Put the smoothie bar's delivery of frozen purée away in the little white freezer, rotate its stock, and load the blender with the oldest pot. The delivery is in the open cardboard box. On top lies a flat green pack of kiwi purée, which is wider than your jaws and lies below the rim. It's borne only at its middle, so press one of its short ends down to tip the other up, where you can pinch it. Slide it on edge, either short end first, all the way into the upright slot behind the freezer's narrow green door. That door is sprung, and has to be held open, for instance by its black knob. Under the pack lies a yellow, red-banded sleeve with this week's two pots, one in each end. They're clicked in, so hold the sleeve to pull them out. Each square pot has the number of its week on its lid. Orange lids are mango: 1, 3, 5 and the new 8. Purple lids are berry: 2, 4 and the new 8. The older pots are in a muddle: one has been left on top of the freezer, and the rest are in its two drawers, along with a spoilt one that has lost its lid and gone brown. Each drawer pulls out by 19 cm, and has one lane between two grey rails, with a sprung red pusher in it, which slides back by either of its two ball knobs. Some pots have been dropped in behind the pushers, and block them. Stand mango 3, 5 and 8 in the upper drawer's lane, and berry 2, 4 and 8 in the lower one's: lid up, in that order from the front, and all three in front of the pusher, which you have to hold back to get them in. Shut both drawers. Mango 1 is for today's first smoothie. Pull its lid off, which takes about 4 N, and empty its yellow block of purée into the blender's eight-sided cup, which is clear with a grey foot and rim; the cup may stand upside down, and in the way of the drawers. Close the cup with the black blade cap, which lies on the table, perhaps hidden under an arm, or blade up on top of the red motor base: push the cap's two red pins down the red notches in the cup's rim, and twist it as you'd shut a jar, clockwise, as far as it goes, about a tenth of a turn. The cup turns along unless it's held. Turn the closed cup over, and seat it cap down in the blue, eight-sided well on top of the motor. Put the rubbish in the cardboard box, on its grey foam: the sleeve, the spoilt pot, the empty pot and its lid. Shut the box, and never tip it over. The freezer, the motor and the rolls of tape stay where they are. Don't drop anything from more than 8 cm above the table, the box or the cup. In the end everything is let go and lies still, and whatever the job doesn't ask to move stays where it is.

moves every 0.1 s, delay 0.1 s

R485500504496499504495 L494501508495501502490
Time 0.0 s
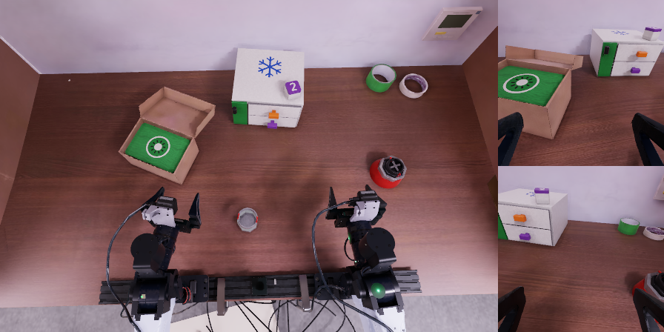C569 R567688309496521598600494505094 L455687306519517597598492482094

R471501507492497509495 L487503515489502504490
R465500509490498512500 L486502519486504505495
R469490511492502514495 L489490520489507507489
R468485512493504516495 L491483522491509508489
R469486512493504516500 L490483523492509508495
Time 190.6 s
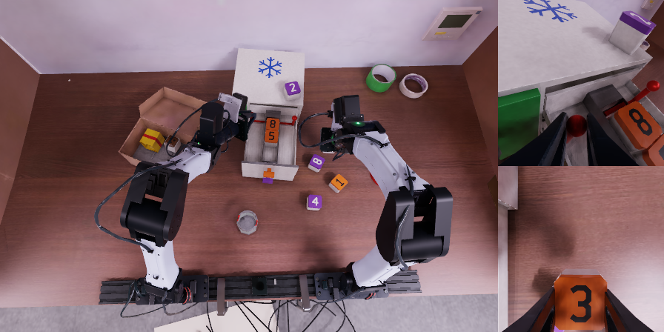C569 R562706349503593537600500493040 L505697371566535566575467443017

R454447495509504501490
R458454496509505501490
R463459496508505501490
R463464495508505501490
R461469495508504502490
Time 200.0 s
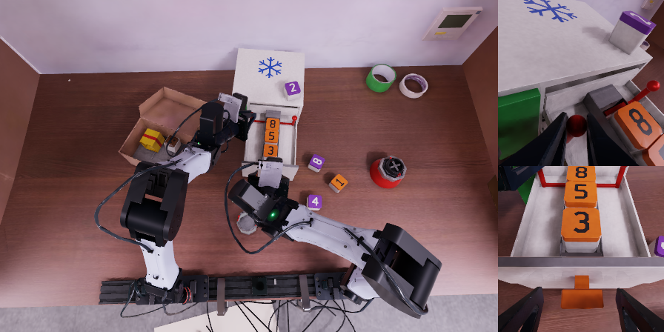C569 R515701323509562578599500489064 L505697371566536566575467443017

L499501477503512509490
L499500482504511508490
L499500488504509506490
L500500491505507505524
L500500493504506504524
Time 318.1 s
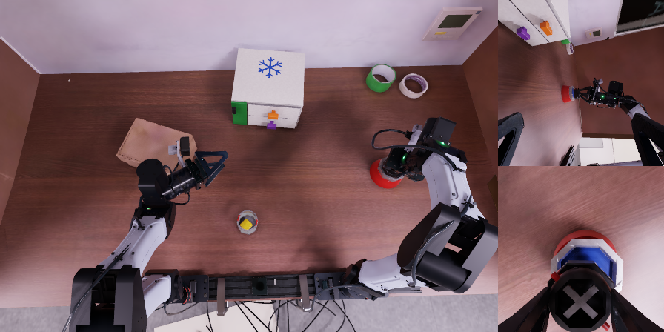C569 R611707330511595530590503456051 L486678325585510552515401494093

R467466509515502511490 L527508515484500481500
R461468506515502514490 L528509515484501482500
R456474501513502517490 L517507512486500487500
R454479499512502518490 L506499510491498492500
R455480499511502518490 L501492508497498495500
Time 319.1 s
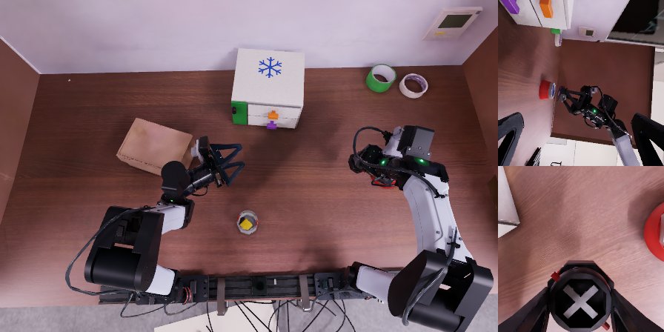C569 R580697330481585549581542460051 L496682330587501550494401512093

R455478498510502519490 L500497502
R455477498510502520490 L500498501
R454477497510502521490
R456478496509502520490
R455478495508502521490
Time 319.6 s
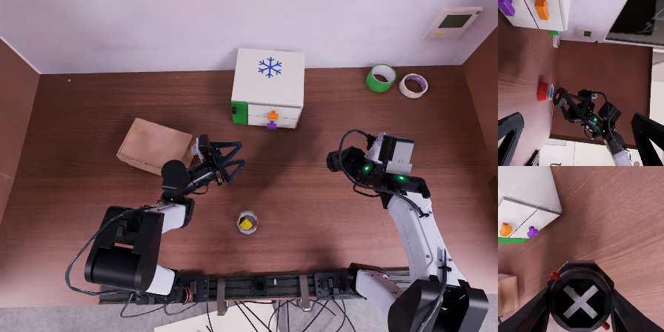C569 R563694330465573558571562466051 L496681330586500550493401511093

R455479495508502521490
R457480494507502521490
R458480493506502521490
R458480493506503521490
R460480493505503520490
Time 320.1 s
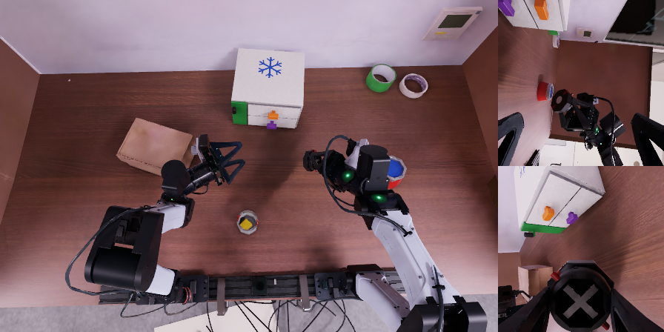C569 R544690329449556565555579475051 L496681330586500550493401511093

R462481493504503520490
R463482495505504520490
R466483495505505519490
R466484495504505519490
R468486497503505518490
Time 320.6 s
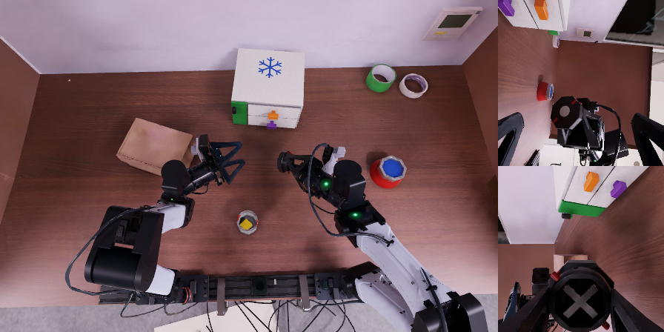C569 R525684326436535568535592485051 L496681330586500550493401511093

R471490498501505517490
R483494500499506512490
R487494501500506511490
R488490503502505510490
R487490502502504509490
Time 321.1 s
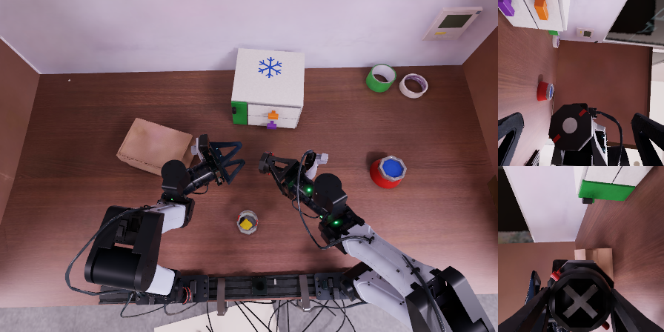C569 R513682324432522570519598488051 L496681330586500550493401511093

R490492501502504508490
R492491501502504508490
R494492501502503507490
R495491502502503506490
R495491502502502506490
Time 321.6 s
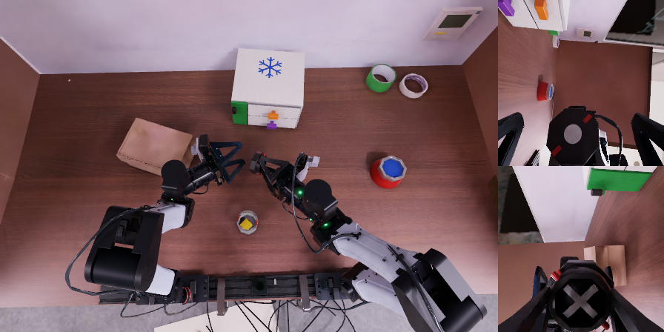C569 R508681324432515572511599490051 L496681330586500550493401511093

R494490501502502506490
R495490501502502505490
R498490501502502504490
R500490502502502504490
R501489502503502503490
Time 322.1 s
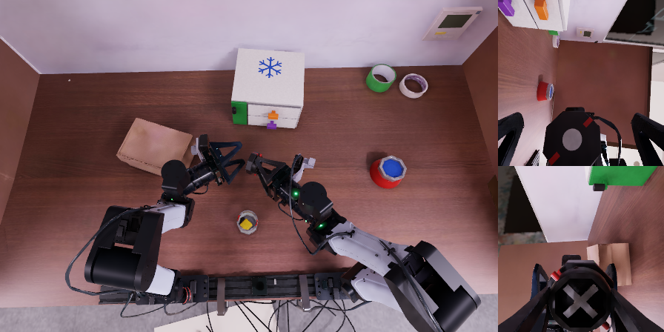C569 R505681323432513572508599490051 L496681330586500550493401511093

R501490502502502503490
R501490502502501503490
R501490502502501503490
R501490501502501503490
R501492501
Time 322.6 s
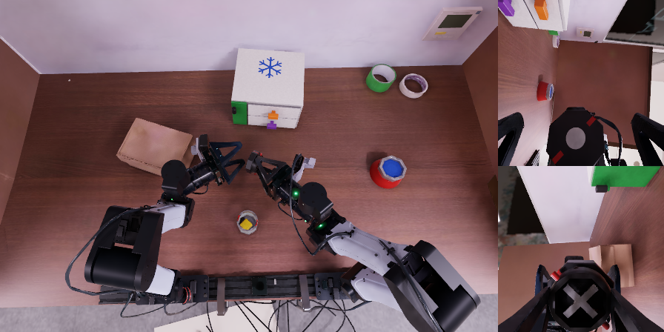C569 R505681324432511573507599491051 L496681330586500550493401511093

R501493501
R500494500
R500495500
R500495500
R500496500
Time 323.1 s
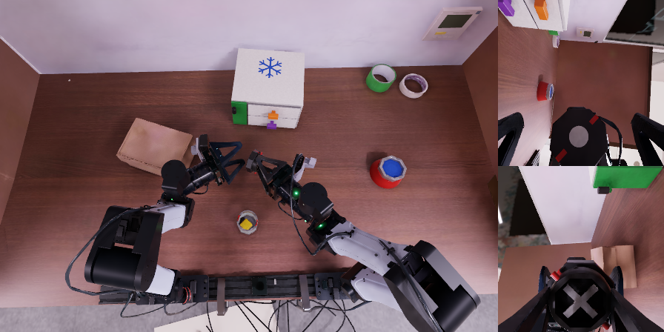C569 R505680324433510573505599491051 L496681330586500550493401511093

R500496500
R500498500
hold
hold
hold
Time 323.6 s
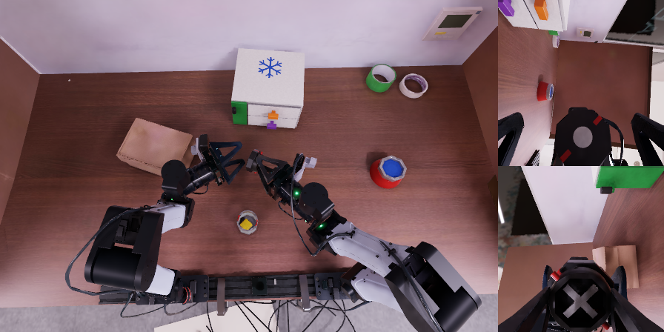C569 R506679324433509573505600492051 L496681330586500550493401511093

L506496496
L511493493
L513490491501501500500
L508489493
L506493494
L507497494
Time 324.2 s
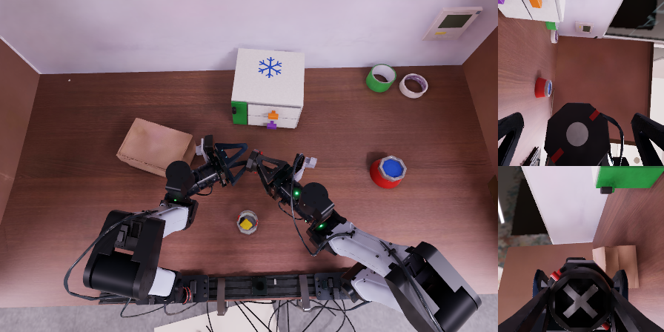C569 R506679324433509573505600492051 L500679328588499548494401510093

L508498494
L507499493
L506500493
L506500493
L504502493
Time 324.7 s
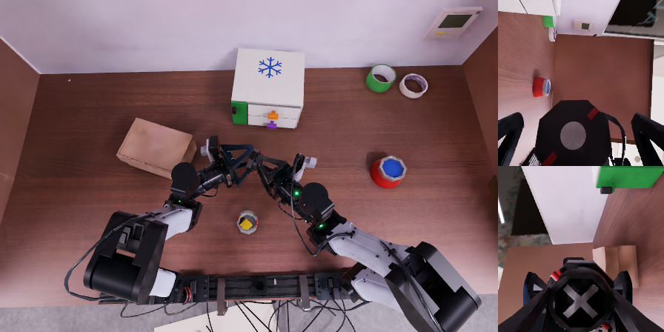C569 R506679324433509573505600492051 L504678327588499548493401509093

L501502494
L499503495
L498503495
L499503494
L499503494
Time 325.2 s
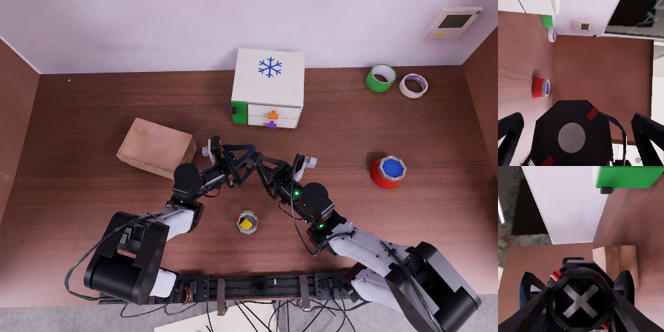C569 R506679324433509573505600492051 L505678327587498549493401509093

L499503495
L499503497
L499502498
hold
hold
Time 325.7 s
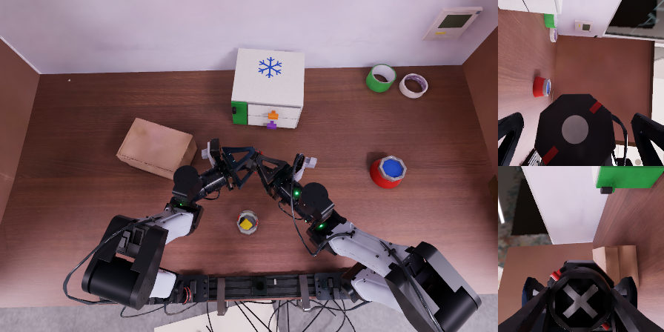C569 R506679324433509573505600492051 L504679326587499549494401510093

hold
hold
L500500500500500500460
L500500500500500500460
L500500500500500500467
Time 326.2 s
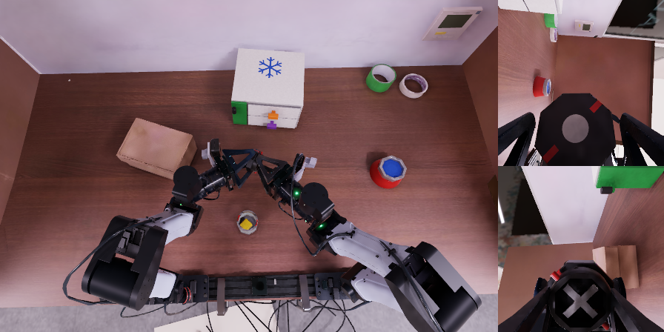C569 R506679324433509573505600492051 L504679326587499549494401510065

L500500500500500500483
L500500500500500500483
L500500500500500500483
R500500500500500499518
R500500500500500499518
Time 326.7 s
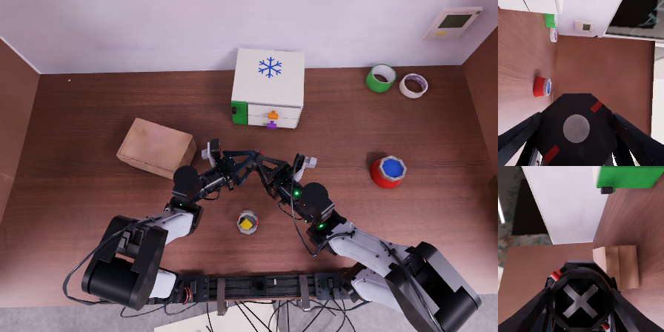C569 R506679324433509573505600492052 L504679326587500550494401510058

R500500500500500499513
hold
hold
hold
R513497494
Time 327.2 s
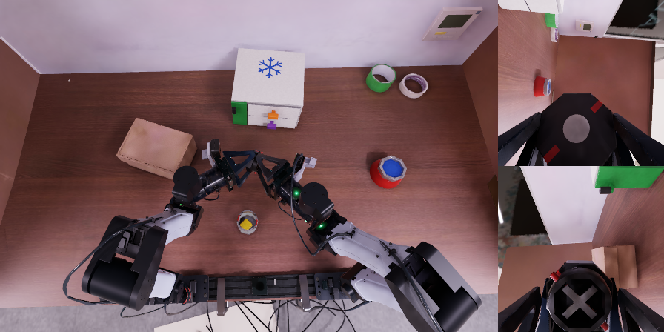C569 R506679324433510573505599491067 L504679326587500550494401510058

R527497487502499499500
R532499484502498498500
R522511484503494492500 L494501499506502505490
R509520485505488486500 L488502496511505510490
R502527485506485482505 L485501493517508513490
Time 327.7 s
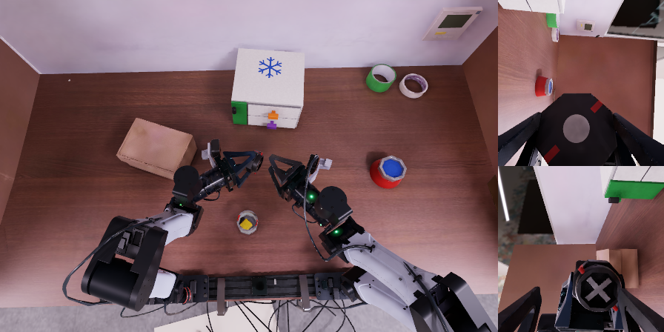C569 R514674321432507573507600497067 L504680325587502549497401510058

R499528484508483480505 L484497490522510514490
R497526482509481480505 L486497488524513515490
R498523483511481480500 L487496487525514515490
R497519484512481481500 L488493488527515515490
R497515486513481481500 L488489489529515515490
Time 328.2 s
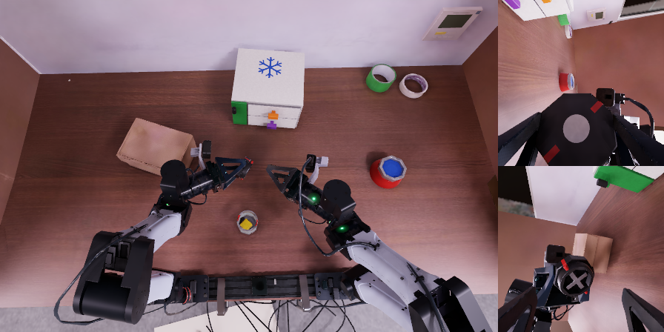C569 R514683317423519560531595509074 L497684322590512542516401494058

R496511488514481482505 L487485491531515515490
R496506490516481483505 L487483493533515514490
R496506490516480483505 L486483494535515514490
R497507491516481483500 L486484495535516513490
R497507491516481484500 L486483495536516513490
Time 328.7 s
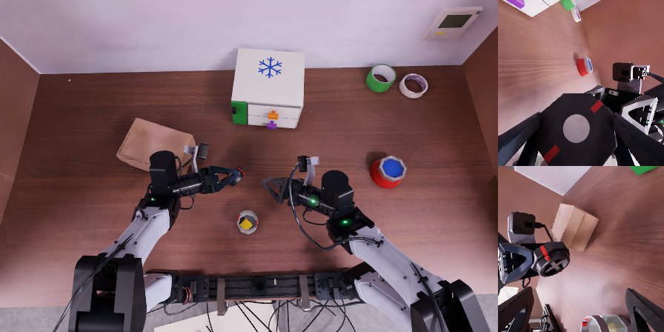C569 R513689312417534545549582529081 L491687317592523531532410472058

R497509491516481484500 L486482497537516513490
R497511492515481483505 L485482498538516513490
R497512493515481483505 L484482499539515513490
R497512494516481484505 L484484501539515512490
R498512494516481485500 L484488502536515512490
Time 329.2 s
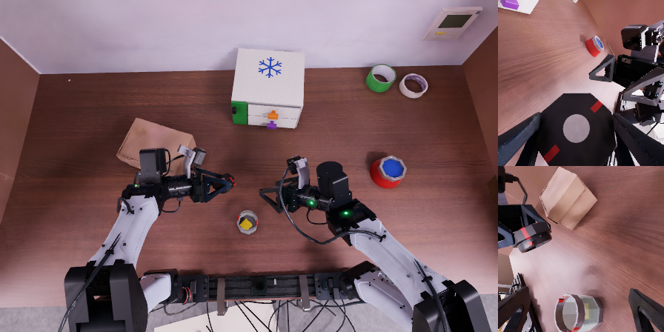C569 R513692309418547532557564552086 L485686312591534523541427445058

R498514493515480487500 L483490503535514513490
R497515492515479490500 L482494504533513514490
R496516490515478494500 L482496504532512515490
R496516488514477498500 L482497504530512515490
R496516486513476501500 L481498503528512515490
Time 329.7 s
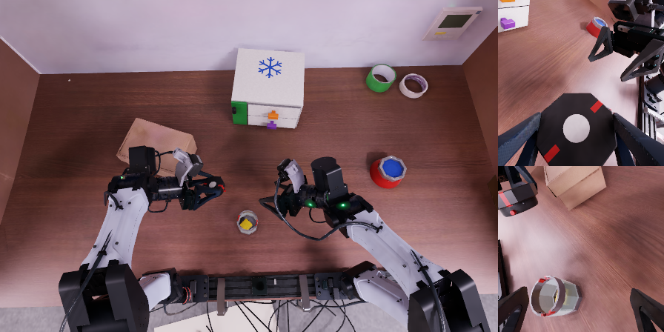C569 R512697307419554523550543575088 L479686309588543520539457419058

R497518485513475503500 L481497503527512514490
R498518484513475504500 L481496503527512514490
R498519483512474504500 L481496502527511514490
R498519481512474505500 L486494504521508510490
R498518482512474506500 L492491505515505505490
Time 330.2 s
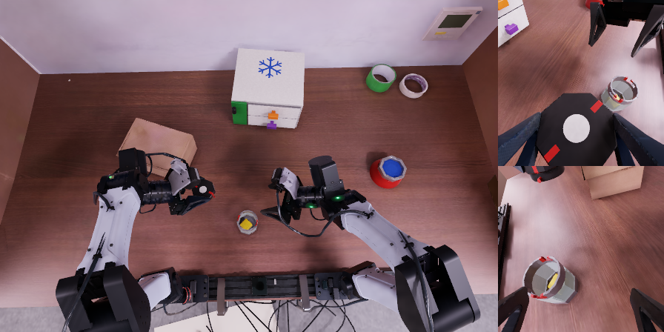C569 R511702302414551507525529592088 L472688306582554521532487406058

R498513484513474507500 L496491506508502501490
R498512486514474507500 L497491507505500499490
R497510488514476508500 L498490506504500498490
R497509489513479508500 L498490506503499498490
R498507490511482508500 L499491506502499498490
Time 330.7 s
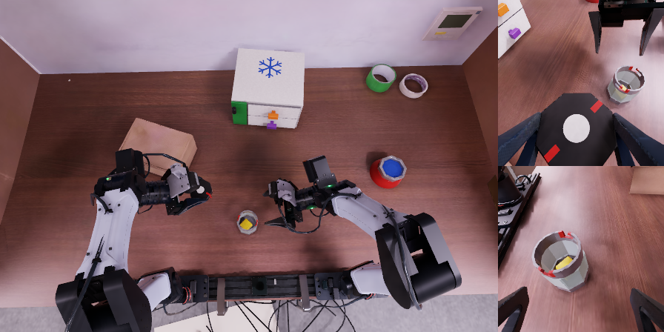C569 R510709297414549487494516599088 L471688306580556522529497404058

R498505492507488506500 L500493504
R498505493506489506500 L501495502
R499507492504489505500 L501497501
R499509491504488505500 L501498500
R499508491505488505500
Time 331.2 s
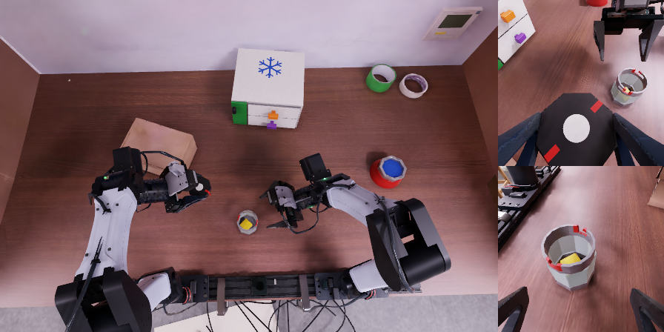C569 R510711295415548478477504597088 L470686307580555524529498404058

R499505493503492505500
R499503495501495504500
R499502495498498503500
R499503495496499502500
R499503495495500502500
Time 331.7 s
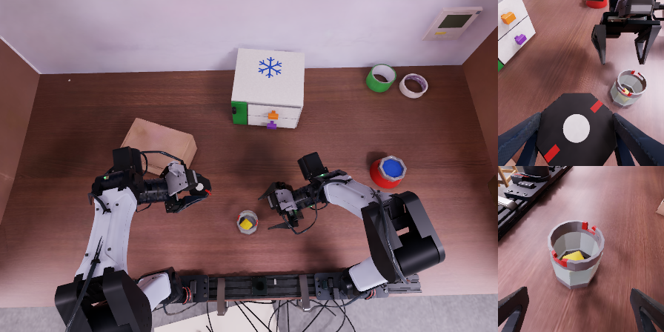C569 R510711294416548475469496595088 L470686307581554524529498404058

R499503495495500502500
R500502495495500502500
R500502495496500501500
R500501497
R501501498
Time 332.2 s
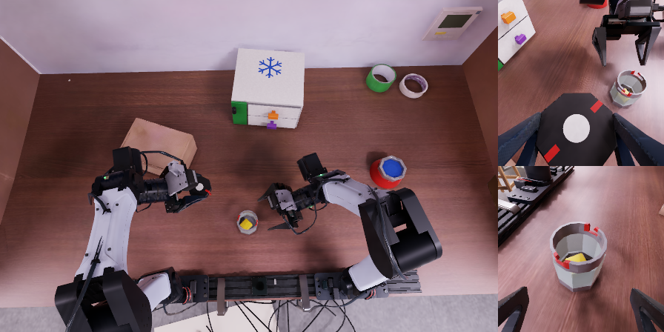C569 R509712294415545473469498595088 L470686307581554524529498404058

R501502498
R501502498
R501502498
R501502498
R501502498
R501502498
R501501498
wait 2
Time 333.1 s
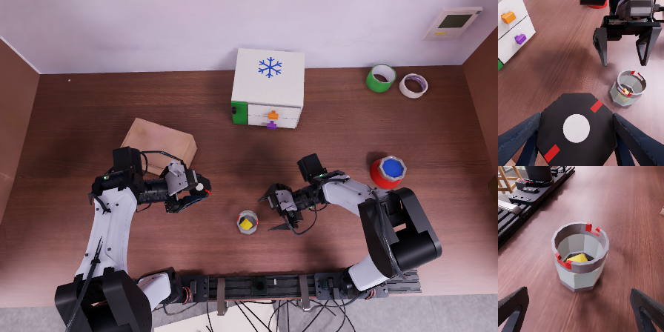C569 R510712293415545473469499595088 L470686307581554524529498404058

hold
R492509498499497502500
R484516496498494504500
R484515495498494504500
R483509496498494505500
R482505500500495507500
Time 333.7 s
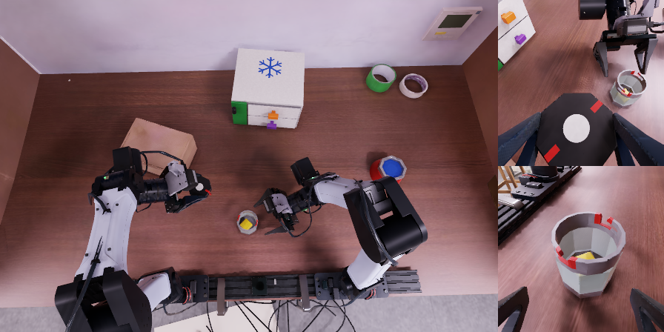C569 R507718291416543467464502593088 L470686307581554524529498404058

R482505500500494507500
R484502502500496506500
R485499504501496505495
R485497504501496505495
R485497504501496504500
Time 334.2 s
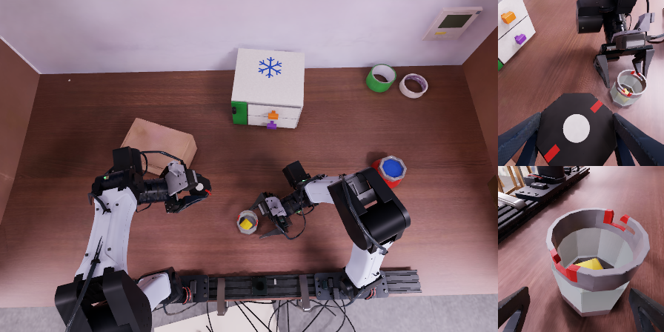C569 R503722288416538461459503591085 L470686307581554524529498404058

R486497503502496504500
R486498503502496505500
R486498503502496505500
R489497504502497504500
R491496506503498504500
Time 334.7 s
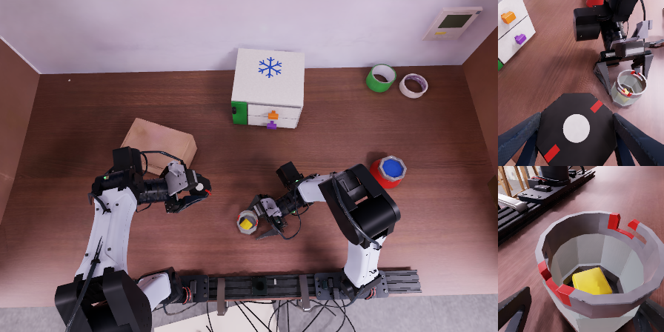C569 R500723287417535457455504589084 L470686307581554524529498404058

R492495507503499503500
R493496507503499503500
R493496507503499503500
R493496506503499503500
R495496505503499502500
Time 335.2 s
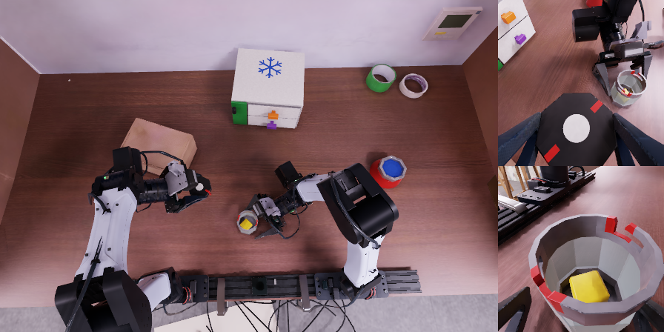C569 R498722288417534456454502589084 L470686307581554524529498404058

R497498502
R498499501
hold
hold
hold
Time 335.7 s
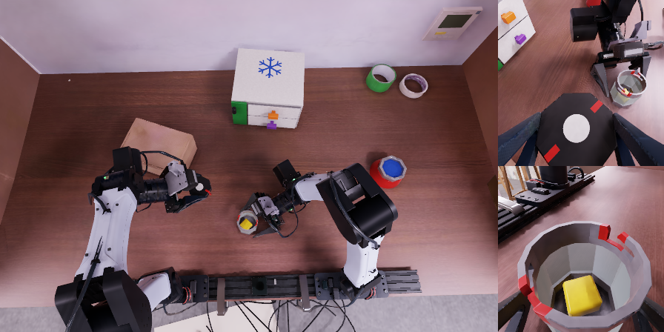C569 R497722288417534456454500589084 L470686307581554524529498404058

hold
R500499501500500500460
R500500500500500500460
R500500500500500500477
R501500500499500500483
R501500500500500500483
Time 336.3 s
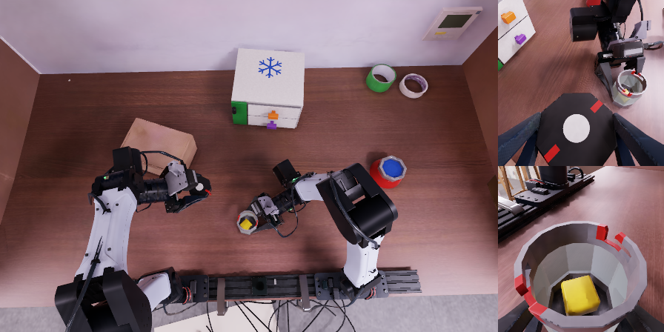C569 R497722288417534456454500589058 L470686307581554524529498404058

R500500500500500500483
R501494504500507500490
R501488508500514500490
R504488504496519497490 L511508494500505500490
R505490502490521495490 L522516487500510500490
R505495501487518494490 L525519483499511500490
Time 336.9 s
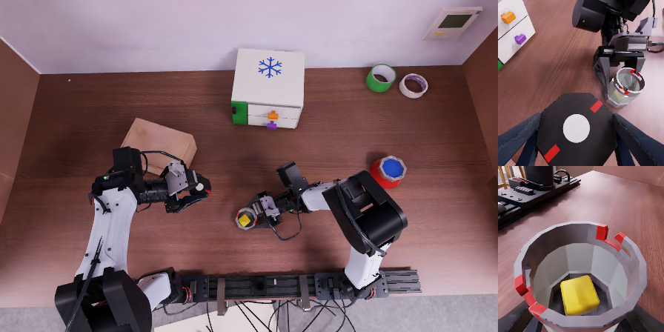C569 R496719292411532469464487592058 L471686307581554523528499404058

R505502501486518494490 L529526477497513500490
R504504502490518495490 L528526477498512500490
R504505502491517496490 L527526477497512500490
R504505499490512495490 L518520482496507500490
R504507500491511496490 L515518484496506500490
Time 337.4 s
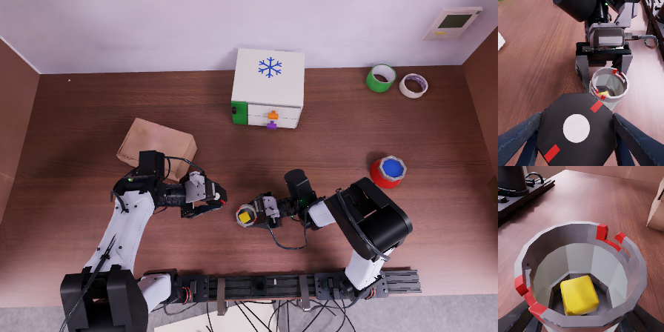C569 R496718294406532485482493598058 L482692302584554511512501401058

R504507501494510497490 L514518484496506501490
R504509500495510497490 L514518483496506501490
R505511498494509496490 L512517485496505501490
R504511498494508496490 L510516486496504500490
R504509499495507497490 L510515486496504500490
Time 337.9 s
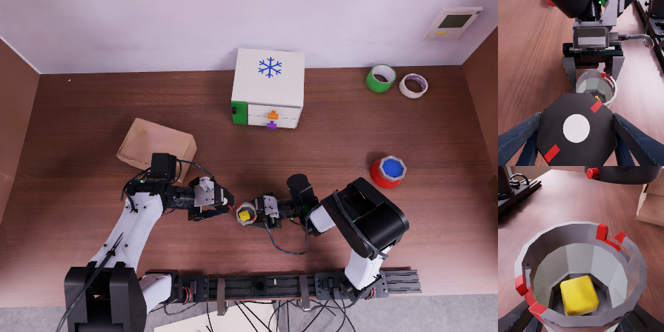C569 R496719295405532493491495600058 L486695299584554505505501400058

R504509499496507497490 L509515486496504500490
R504509498496507497490 L509514486496504501490
R504509498496507497490 L509514486496504501490
R505508498496505497490 L506513487496503501490
R505507498496504497490 L504511489496502500490
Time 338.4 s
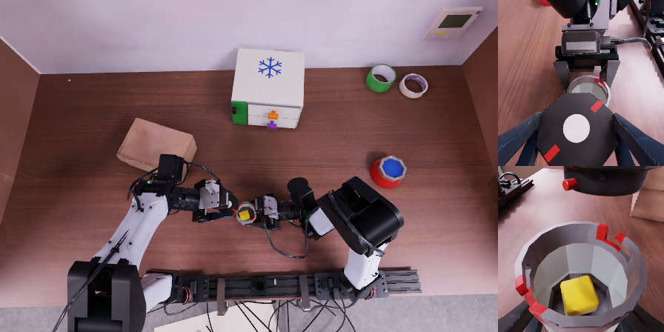C569 R496720296405532498497497600058 L489697298584555501501500400058

R504505498497503498490 L503510490497501500490
R504505498497503498490 L503510490497501500490
R504505497498503498490 L502509489497501500490
R504504498498502498490 L502509489497501500490
R502503499 L502506492
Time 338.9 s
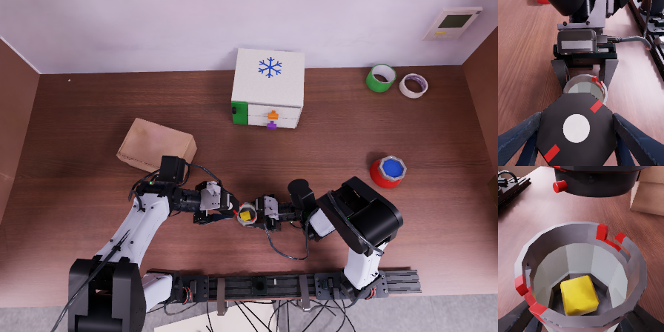C569 R497721296406533499499499600058 L489699296584555500501499400058

L502502496
hold
hold
hold
hold
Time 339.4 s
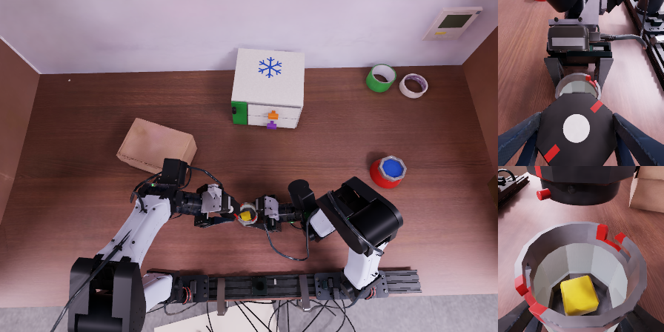C569 R497722296406534500500500600058 L490700295584555499500497400058

hold
L506499500501500505490
L512500500501500510490
L515501500500499515490
L514502503499497517490
L514500507500495518490
